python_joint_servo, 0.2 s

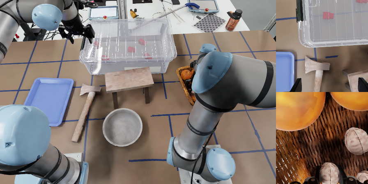R joints 69 -75 119 -124 -92 -14, 458 -424 28, -17 2 -98, -13 -99 0, 32. L joints -94 -96 -81 -85 89 1, 564 195 368, 15 -3 -99, -9 -100 2, 87. Camera -82 -43 935, 52 -3 -85, -6 -100 -1
right.servo_j([1.196, -1.305, 2.070, -2.161, -1.614, -0.239])
right.gripper.move(0.032)
left.servo_j([-1.640, -1.679, -1.407, -1.491, 1.547, 0.011])
left.gripper.move(0.087)

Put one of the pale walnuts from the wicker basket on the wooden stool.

right.servo_j([1.197, -1.311, 2.064, -2.149, -1.614, -0.238])
right.gripper.move(0.000)
left.servo_j([-1.640, -1.675, -1.419, -1.484, 1.547, 0.011])
left.gripper.move(0.085)
